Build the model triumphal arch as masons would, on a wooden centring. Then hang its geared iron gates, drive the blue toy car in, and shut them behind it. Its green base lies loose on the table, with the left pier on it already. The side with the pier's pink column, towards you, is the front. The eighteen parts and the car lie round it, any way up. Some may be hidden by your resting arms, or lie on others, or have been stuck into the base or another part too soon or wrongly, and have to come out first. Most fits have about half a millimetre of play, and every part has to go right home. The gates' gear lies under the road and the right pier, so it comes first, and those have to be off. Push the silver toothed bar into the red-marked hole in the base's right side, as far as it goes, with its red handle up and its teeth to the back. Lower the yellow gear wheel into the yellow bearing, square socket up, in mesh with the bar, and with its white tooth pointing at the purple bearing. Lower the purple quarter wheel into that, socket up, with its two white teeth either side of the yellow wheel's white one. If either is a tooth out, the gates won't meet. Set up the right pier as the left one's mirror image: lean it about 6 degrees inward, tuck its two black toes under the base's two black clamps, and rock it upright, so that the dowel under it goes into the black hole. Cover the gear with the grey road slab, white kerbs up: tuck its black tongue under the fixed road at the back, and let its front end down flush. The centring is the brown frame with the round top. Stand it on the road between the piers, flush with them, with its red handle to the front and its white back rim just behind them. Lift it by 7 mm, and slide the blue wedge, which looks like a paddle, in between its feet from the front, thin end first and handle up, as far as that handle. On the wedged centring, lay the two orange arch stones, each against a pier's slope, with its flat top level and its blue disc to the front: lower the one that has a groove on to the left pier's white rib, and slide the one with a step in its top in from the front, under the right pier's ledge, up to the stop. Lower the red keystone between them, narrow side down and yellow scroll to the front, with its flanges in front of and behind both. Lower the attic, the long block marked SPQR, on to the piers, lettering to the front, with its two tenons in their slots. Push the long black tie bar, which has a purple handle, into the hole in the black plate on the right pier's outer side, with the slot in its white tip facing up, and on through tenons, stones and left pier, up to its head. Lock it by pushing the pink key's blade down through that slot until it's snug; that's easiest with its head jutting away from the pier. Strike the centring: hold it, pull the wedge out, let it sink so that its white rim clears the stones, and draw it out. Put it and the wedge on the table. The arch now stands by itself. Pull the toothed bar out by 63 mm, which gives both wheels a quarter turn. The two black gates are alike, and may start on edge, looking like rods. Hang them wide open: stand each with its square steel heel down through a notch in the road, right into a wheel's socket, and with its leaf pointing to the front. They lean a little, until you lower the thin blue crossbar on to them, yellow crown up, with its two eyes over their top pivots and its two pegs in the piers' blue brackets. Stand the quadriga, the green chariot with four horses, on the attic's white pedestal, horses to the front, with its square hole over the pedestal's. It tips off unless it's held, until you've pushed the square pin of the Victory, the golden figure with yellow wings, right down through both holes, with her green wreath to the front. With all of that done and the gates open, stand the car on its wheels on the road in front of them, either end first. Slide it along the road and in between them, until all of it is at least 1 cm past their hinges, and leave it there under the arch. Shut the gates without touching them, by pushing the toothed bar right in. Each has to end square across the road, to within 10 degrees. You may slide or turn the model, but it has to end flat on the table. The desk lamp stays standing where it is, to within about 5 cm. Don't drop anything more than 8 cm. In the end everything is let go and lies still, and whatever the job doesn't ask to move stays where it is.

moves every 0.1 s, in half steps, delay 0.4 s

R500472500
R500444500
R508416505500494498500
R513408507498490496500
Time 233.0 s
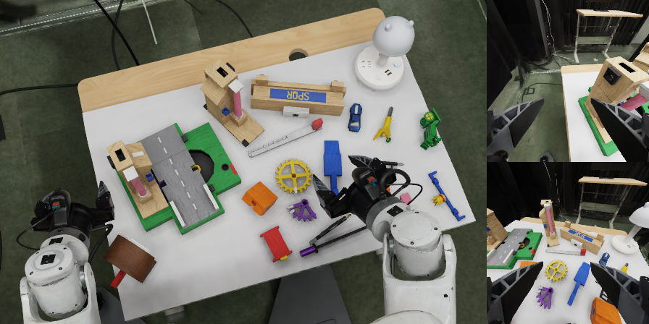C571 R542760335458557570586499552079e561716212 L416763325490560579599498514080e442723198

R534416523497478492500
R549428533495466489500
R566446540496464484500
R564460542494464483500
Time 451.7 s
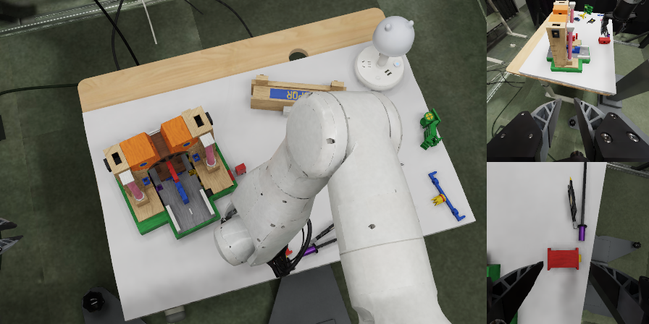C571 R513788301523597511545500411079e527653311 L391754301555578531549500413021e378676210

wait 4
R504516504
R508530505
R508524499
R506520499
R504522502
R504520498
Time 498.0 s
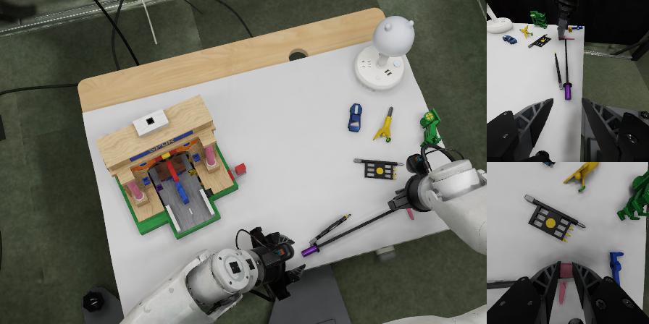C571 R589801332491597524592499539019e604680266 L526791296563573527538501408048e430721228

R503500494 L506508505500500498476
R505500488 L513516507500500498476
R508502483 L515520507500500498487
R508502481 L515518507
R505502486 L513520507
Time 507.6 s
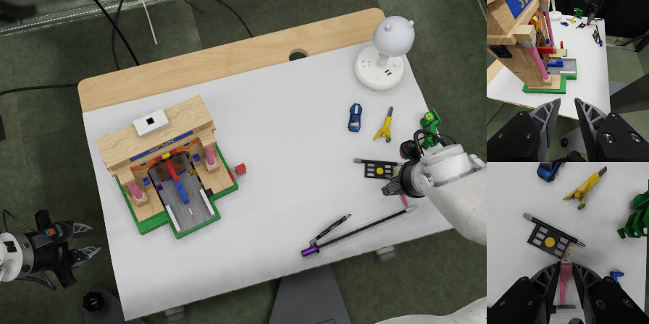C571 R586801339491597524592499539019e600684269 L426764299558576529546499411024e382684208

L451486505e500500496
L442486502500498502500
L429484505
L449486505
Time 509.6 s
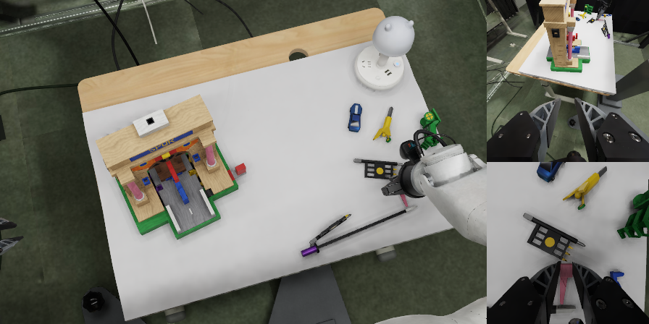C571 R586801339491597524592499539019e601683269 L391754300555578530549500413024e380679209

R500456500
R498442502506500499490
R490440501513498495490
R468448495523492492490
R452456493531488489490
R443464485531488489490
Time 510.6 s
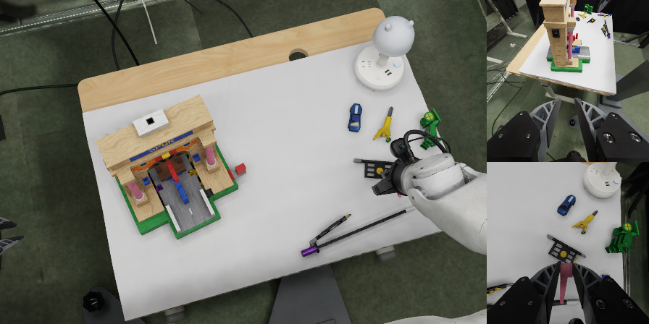C571 R577785341494590543590486542018e607672265 L391754301555578531549500413024e380679209

R433468486531488491490
R433466490533488491490
R429468489533488493490
R429470489533488493490e486554481
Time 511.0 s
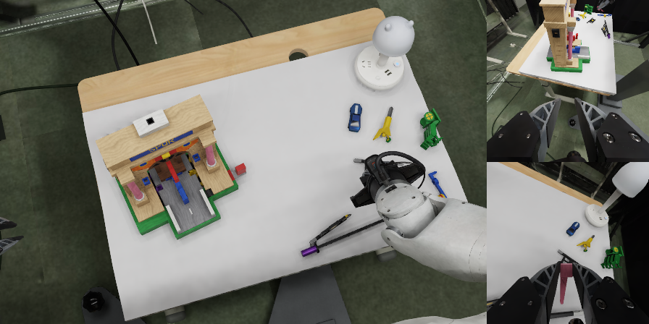C571 R564776340497575567583465543018e607672263 L391754301555578531549500413024e380679209

R429468489533488491490e482560478
R433472484531490491490
R431472485531490493490
R433468490533490493490
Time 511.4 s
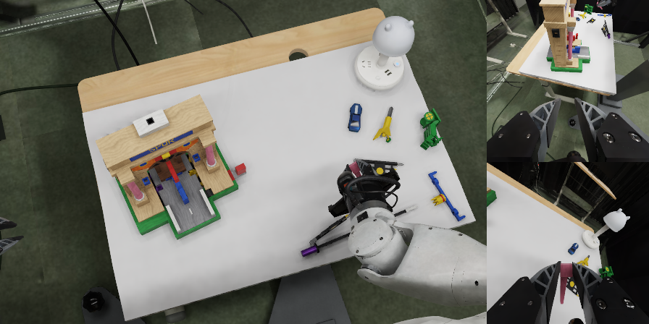C571 R553768340496558582577450539018e606678262 L391754301555578531549500413024e380679209

R434466492533490491490
R434466496533490491490
R432464498535488491490
R432464496535488491490
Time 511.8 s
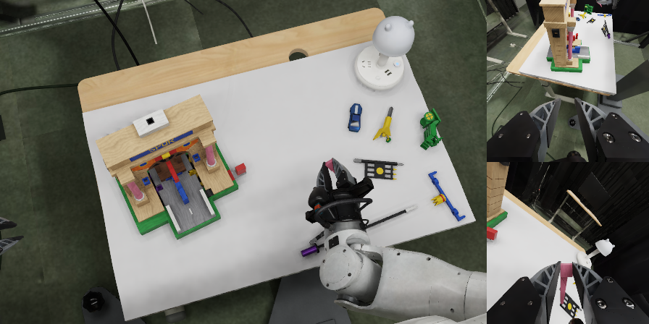C571 R540761338493536593570435531018e602689259 L391754301555578531549500413024e380679209

R434464496535490491490e461548486
R434462498535490491490e459546486
R438468494533492491490
R436466492533490491490
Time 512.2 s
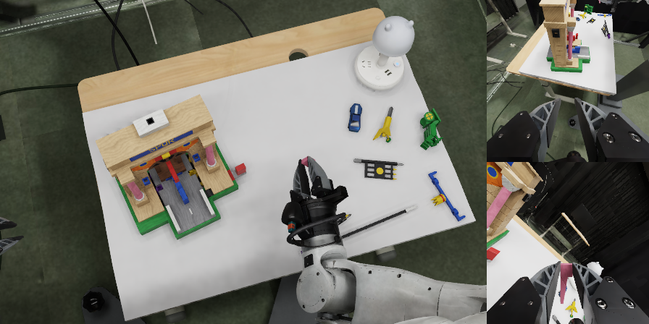C571 R527753337486512598562423518018e595698257 L391754301555578531549500413024e380679209

R434462496535490491490
R436460498535490491490
R434460500535488489490e458530498
R460474502521494494490e473520491
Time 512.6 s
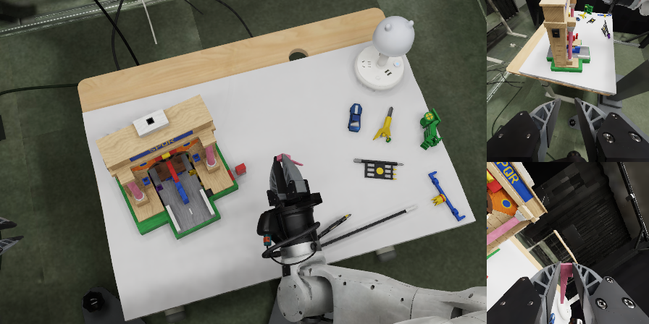C571 R514745336478488597555416502018e588706256 L391754301555578531549500413024e380679209

R490500501
R498506498
R500502498
hold
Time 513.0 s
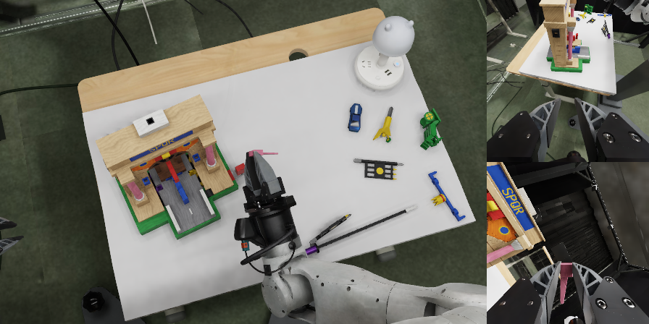C571 R501737335469467589549414485018e581711258 L391754301555578531549500413024e380679209

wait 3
L526492506502502500500
L551486515504506500500
L567484518504508498506
L569484519504508498506
L572482521504510498500
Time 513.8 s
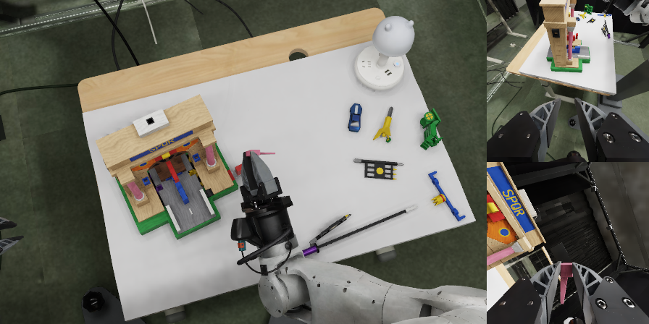C571 R501737335469467589549414485018e580712257 L392754301554578531549501413024e380679209

L545488512504506500500
L545488514504506500500
L557488515504506500500
L574482521506508499500
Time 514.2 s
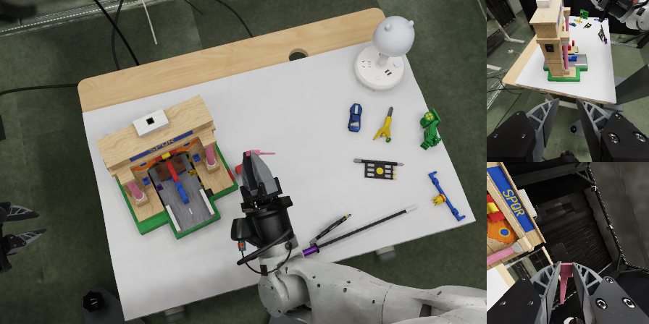C571 R501737335469467589549414485018e580713257 L404751305556577530544502410029e380680210

L547490511502506498500
L545488512502506498508
L557486517504506500508
L572482521506510499500
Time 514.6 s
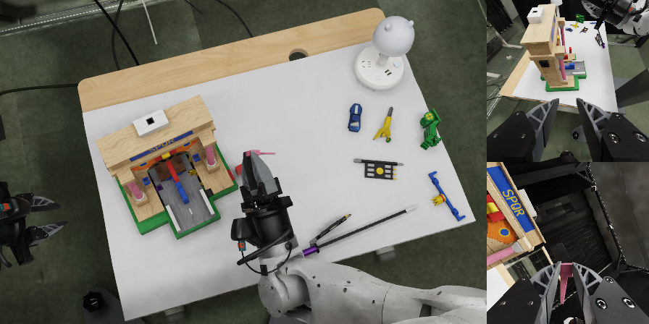C571 R501737335469467589549414485018e580713257 L415748308558576530541505409029e381682212

L547488512504506498500
L545488512504506498500
L557486515504506500500
L573482519504508498500
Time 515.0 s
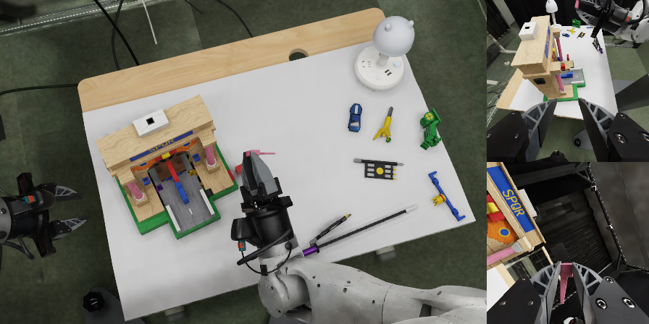C571 R501737335469467589549414485018e580713257 L427746312560575529536508407037e382685215

L547488512504506498500e514522517
L545488514504506498508e514522519
L557484517504506500508
L573480519504508498500
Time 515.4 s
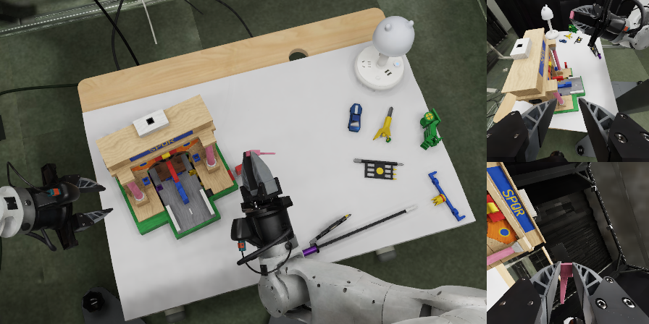C571 R501737335469467589549414485018e580713257 L438743315561574528532510406037e384689219

L547488512504506498500
L545488512504506500500
L557486517504508500500
L575480519506510499500
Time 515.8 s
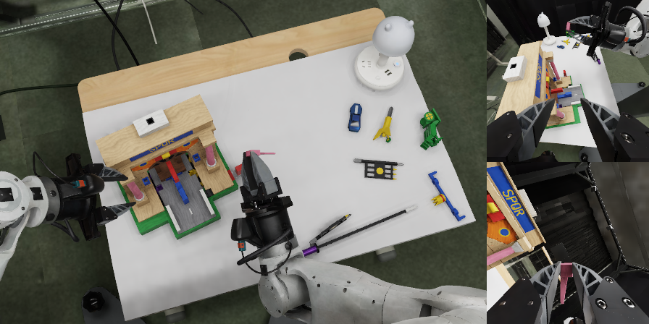C571 R501737335470467589549414485018e580713257 L447741318562573528528512405044e387692223

L545488512
L545488512502504498500
L557486517504506498500
L571482519506508499500
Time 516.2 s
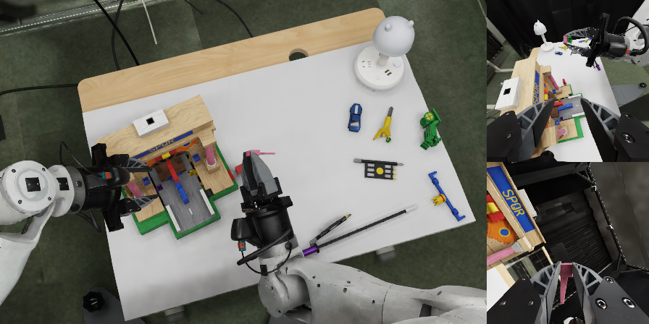C571 R501737335470467589549414485018e580713257 L458738321564572527524515404044e390695229

L541490512
L543490514502506500500
L556488519504506500500
L567482518504508498500
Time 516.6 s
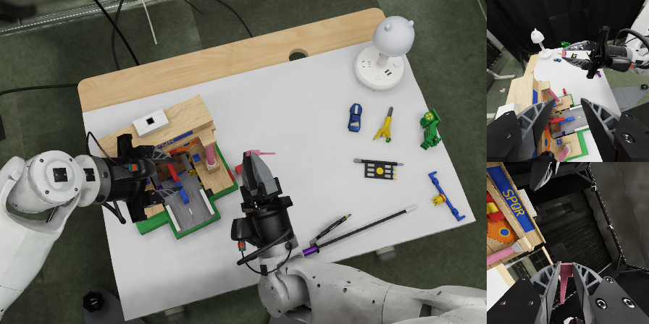C571 R501737335470467589549414485018e580713257 L469735324566571526520517404044e394697235

L543490512
L533492511502504500500
L531494509
L533492509502504500500
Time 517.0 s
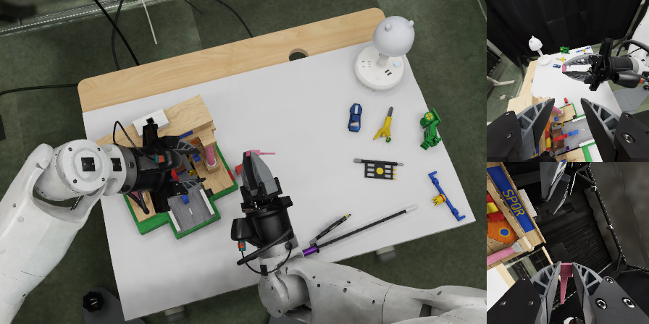C571 R501737335470467589549414485018e580713257 L479733327567570525516520403044e399699242

L525494508
L522496506502502500500
L516498504
L514498503502502500500
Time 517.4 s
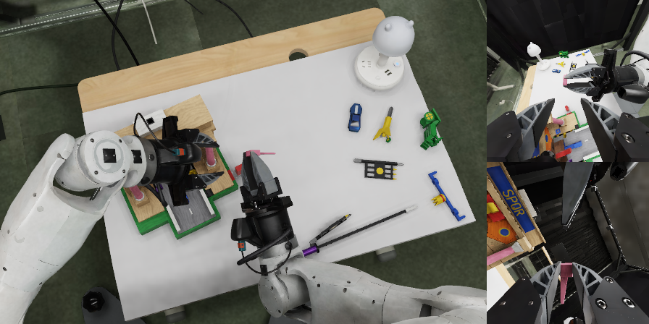C571 R501737335470467589549414485018e580713257 L487731329568569524513521403044e403700247

L514496505
L514496505
L514498505500502500500
L508500503
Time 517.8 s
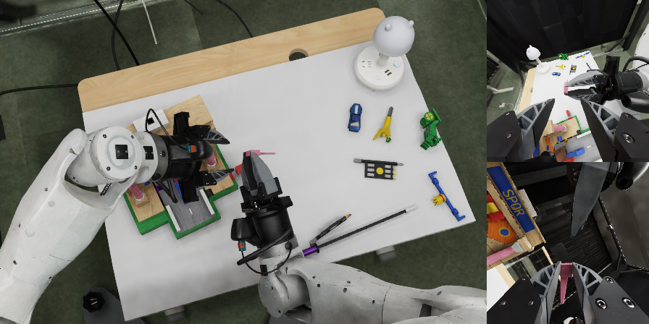C571 R501737335470467589549414485018e580713257 L491730330568569524511522403044e405700250

hold
hold
hold
hold
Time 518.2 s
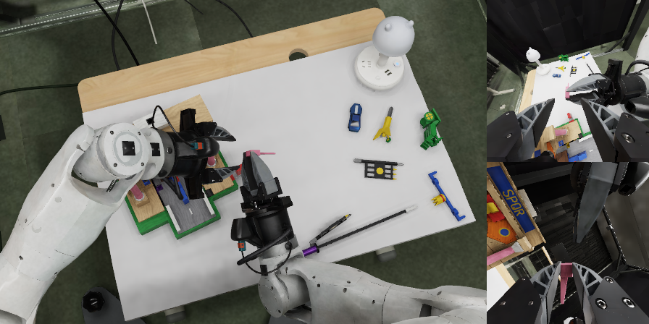C571 R501737335470467589549414485018e580713257 L493729331569569524510523403044e407700251

L510512503500500498479
L521522508500502496479
L526528506500502496488
L522524506
L516518504498500498500
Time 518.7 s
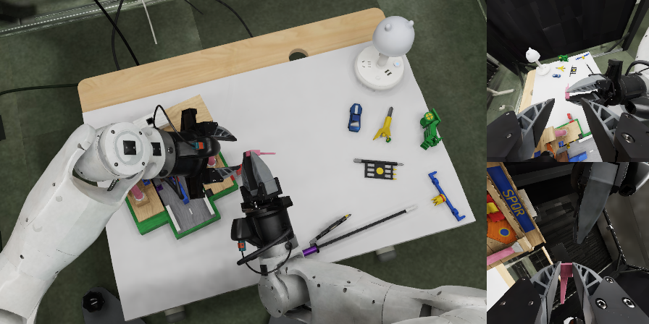C571 R501737335470467589549414485018e580713257 L494729332569569524510523403040e407700252

L514514503
L512514503
L512512501
L510512501
